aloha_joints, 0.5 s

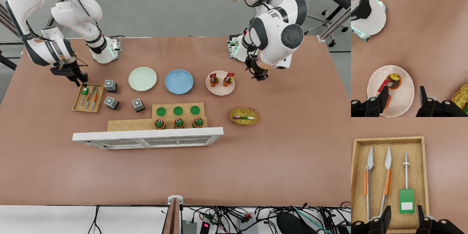R joints 10 -8 -18 -166 137 181 -139, 284 -619 67, 35 -3 -93, -10 -99 0, 46. L joints 64 -64 -69 -137 -44 83 -96, 327 420 242, -29 12 -95, 83 53 -19, 54. Camera 823 26 935, -33 -2 -94, 0 100 -2
[1.120, -1.117, -1.202, -2.391, -0.763, 1.447, -1.684, 0.61, 0.167, -0.138, -0.310, -2.897, 2.394, 3.167, -2.433, 0.52]

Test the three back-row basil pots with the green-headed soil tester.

[1.120, -1.117, -1.202, -2.391, -0.763, 1.447, -1.684, 0.61, 0.152, -0.014, -0.307, -2.853, 2.420, 3.109, -2.461, 0.52]
